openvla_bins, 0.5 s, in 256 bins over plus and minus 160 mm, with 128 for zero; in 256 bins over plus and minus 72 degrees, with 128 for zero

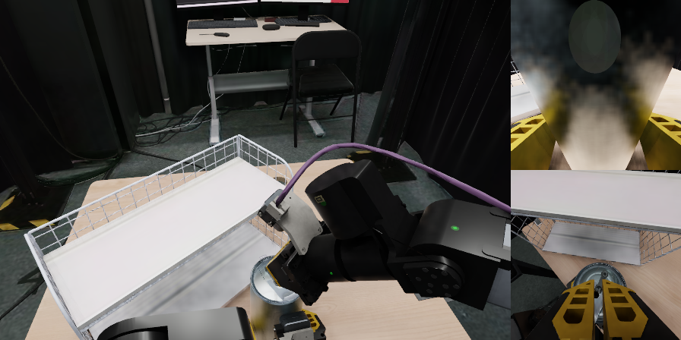R 33 136 470, -59 28 76, 60 -48 64, 5. L 36 265 563, -22 -56 80, 97 -12 19, 87. Camera 595, -1 -80 -60

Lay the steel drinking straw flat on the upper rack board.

128 79 92 128 128 128 0 129 127 127 128 128 127 164
